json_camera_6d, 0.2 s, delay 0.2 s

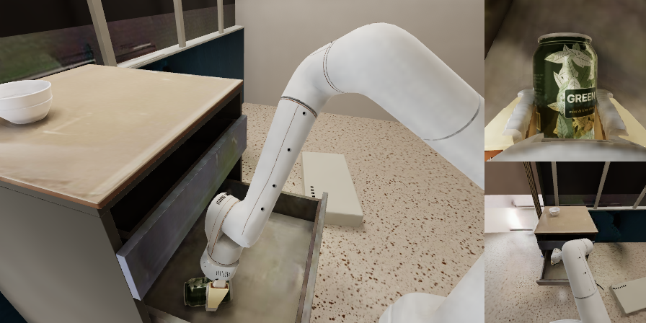R -87 343 700, -29 82 49, -13 -54 83, 67. Camera 242, 0 -84 -55
{"arm": {"position": [-0.087, 0.343, 0.700], "rotation": [-0.949, -0.173, -0.262, -0.130, -0.545, 0.828], "gripper": 0.067}}

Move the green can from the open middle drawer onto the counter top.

{"arm": {"position": [-0.079, 0.330, 0.689], "rotation": [-0.950, -0.172, -0.262, -0.129, -0.546, 0.828], "gripper": 0.026}}
